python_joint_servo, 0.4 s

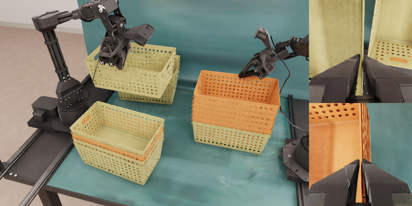R joints -55 -24 41 57 57 -78, 168 -181 246, -8 79 -61, 99 0 -13, 2. L joints -21 -10 -9 10 111 -15, -62 195 356, 15 -1 -99, -99 4 -15, 2. Camera -789 -166 807, 75 26 -60, 30 -95 -4
right.servo_j([-0.967, -0.421, 0.713, 0.993, 0.993, -1.355])
right.gripper.move(0.002)
left.servo_j([-0.359, -0.178, -0.155, 0.168, 1.944, -0.265])
left.gripper.move(0.002)

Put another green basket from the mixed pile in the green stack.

right.gripper.move(0.000)
left.servo_j([-0.175, -0.226, -0.121, 0.182, 1.941, -0.120])
left.gripper.move(0.000)
